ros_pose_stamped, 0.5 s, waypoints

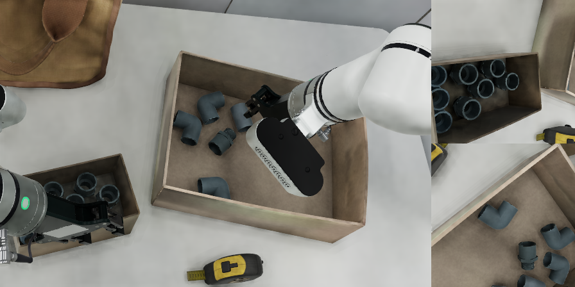R 443 -144 140, 27 1 -96, 73 65 21, 36. L 300 93 152, 0 -61 -79, 5 -79 61, 38. Camera 127 190 855, 35 -32 -88, -13 -95 29
right_pose: {position: {x: 0.4428, y: -0.1441, z: 0.1399}, orientation: {x: 0.417, y: 0.898, z: 0.061, w: 0.124}}
right_gripper: {position: 0.0363}
left_pose: {position: {x: 0.2997, y: 0.0928, z: 0.1520}, orientation: {x: 0.946, y: 0.025, z: -0.008, w: 0.324}}
left_gripper: {position: 0.0385}

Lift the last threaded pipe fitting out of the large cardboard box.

right_pose: {position: {x: 0.4430, y: -0.1438, z: 0.1401}, orientation: {x: 0.417, y: 0.898, z: 0.061, w: 0.124}}
left_pose: {position: {x: 0.2687, y: 0.0673, z: 0.1649}, orientation: {x: 0.829, y: -0.004, z: 0.000, w: 0.560}}
left_gripper: {position: 0.0389}
